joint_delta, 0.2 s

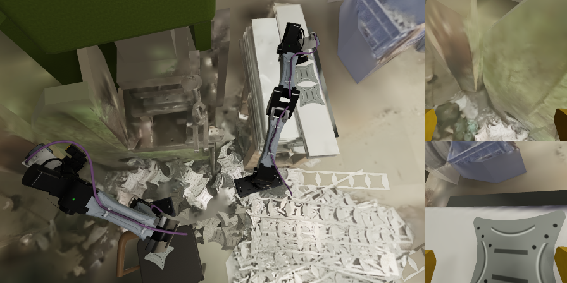R joints -27 153 146 -33 34 56, 553 -634 831, 31 -79 -53, -90 -6 -43, 93. L joints 50 51 66 -46 16 10, 211 433 1016, 73 45 -50, 52 -85 -1, 93. Camera -92 -11 1748, 30 -8 -95, -26 -97 0

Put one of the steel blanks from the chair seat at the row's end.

R508431461467517477501
